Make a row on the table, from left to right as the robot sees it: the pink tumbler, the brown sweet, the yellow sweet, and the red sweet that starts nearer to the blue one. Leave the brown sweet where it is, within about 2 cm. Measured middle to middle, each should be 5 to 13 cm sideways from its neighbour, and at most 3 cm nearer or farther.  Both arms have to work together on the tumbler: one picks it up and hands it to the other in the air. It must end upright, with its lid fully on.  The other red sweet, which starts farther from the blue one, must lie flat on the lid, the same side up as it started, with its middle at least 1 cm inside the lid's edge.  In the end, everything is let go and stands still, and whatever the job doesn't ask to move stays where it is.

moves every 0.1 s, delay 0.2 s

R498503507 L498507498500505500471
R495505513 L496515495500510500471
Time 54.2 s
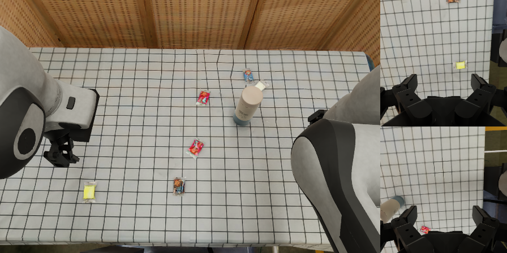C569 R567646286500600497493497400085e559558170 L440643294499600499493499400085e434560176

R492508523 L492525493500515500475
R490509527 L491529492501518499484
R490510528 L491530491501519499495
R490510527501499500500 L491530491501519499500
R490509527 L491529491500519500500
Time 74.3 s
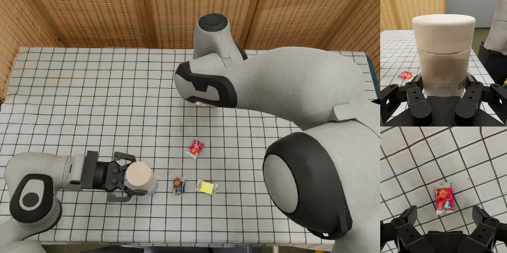C569 R514707360499600500593500463085e551581267 L472689280595531497497500400060e360626185

hold
hold
hold
hold
hold
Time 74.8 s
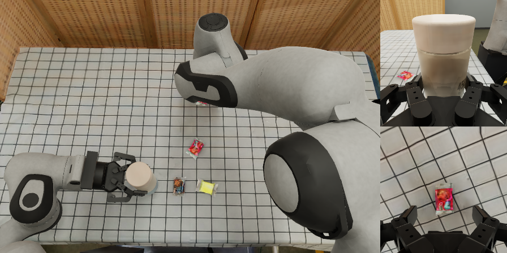C569 R514707360500600500593500464085e551581267 L472689280595531497496500400060e360627185

hold
hold
R499508500500499500471 L500505500
R499515501500499500471 L500510500
R499516501500499500474 L500510501
R500512502501499500483 L501508501
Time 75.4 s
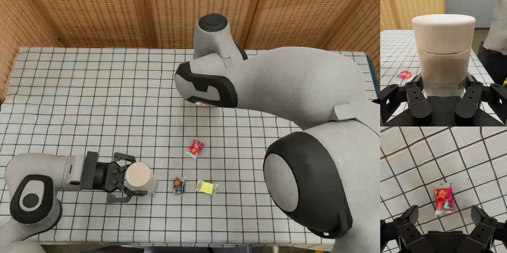C569 R514708360500600499593500464077e551581267 L472690280595531497497500400060e360627185

R500507502501499499492 L501506501
R500509501 L500507500
R499510501 L500506501
R499508502 L500506501
R500507502 L501505501
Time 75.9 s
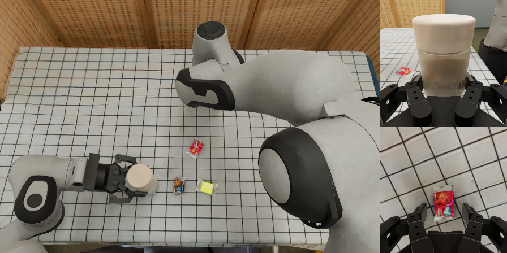C569 R514714360500600500594500466056e551585270 L472694280595531497496500400060e359629186

R500508502500499500500 L500506500
R500506501 L500504500
R500502502
hold
hold
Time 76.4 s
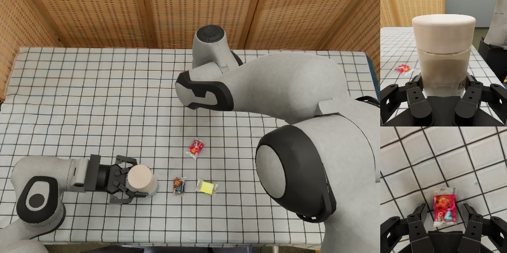C569 R514717360500600499594500467056e551587271 L471696280595531497496500400060e359629187

hold
hold
hold
hold
R500500500500500500460 L500499500500500500525
R500500500500500500460 L500499500500500500525
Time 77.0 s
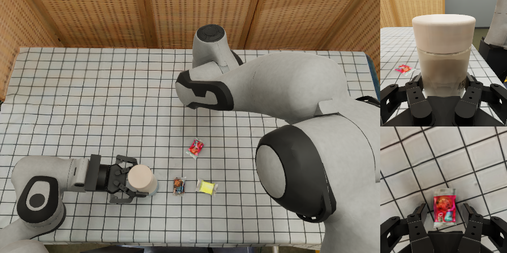C569 R514717361500600500594500467056e551587271 L472696280595531497496500400060e359629187

R500500500500500500460 L500499500500500500525
R500500499500500500460 L500499500500500500518
R500498498500500500464 L499500500500500500509
R500497499500500500465 L500499500
R500488499500500500465 L487496500
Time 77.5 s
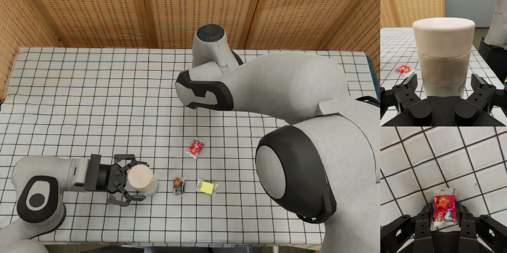C569 R514716361500600500594500467035e551586271 L472696280595531497496500400085e359629187

R500479499 L474493501
R503475487499501501490 L463489500
R506479475499502501490 L464487499
R509483469 L468485500
R504490482 L481491501
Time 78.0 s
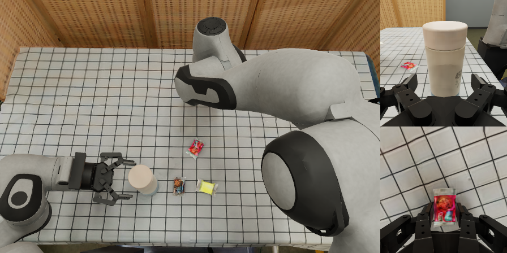C569 R515708358500600499594499466034e551581267 L461693281595531497497500400085e362627180

R504495480500502500490 L484487500
R507502473500503500490 L483481500
R511501462501503501490 L474475501
R507497474 L480483499
R507498476500502500490 L488487499
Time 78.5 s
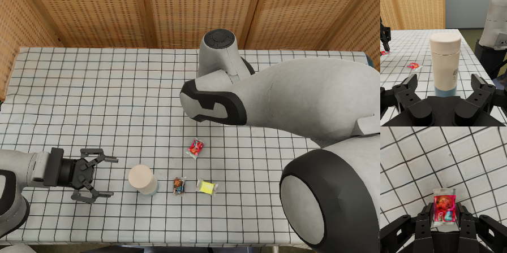C569 R519705344501600499593499463034e553572259 L450684281595531497497501400085e366624174

R507500473 L491487501
R510500463500502500490 L486484501
R507498475 L489489500
R506498476500502501490 L496496499
R507500473
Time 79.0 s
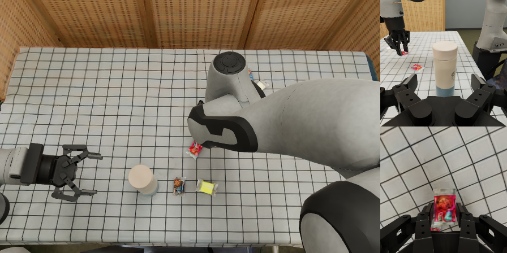C569 R523705329501600500592499460034e555564249 L442677281595531497496500400085e368622170

R510500463500502500490
R507498474
R505498477501502501490
R507499474500503501490
R511500463
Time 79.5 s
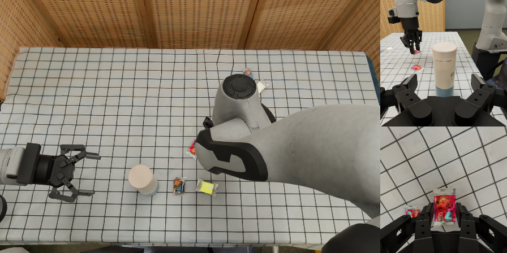C569 R527705316501600500590499457034e555559240 L442676281595531497496500400085e369622169

R507499474500501500490
R506499477501502500490
R508500473500503500490
R510499463
R506498475501501501490
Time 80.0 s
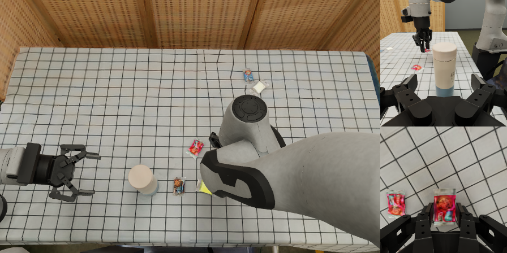C569 R532705302500600499588499453034e556556231 L442677281595531497496500400085e369622169

R506499478501502501490
R508502473
R510502466500502500490
R506500475
R502507487
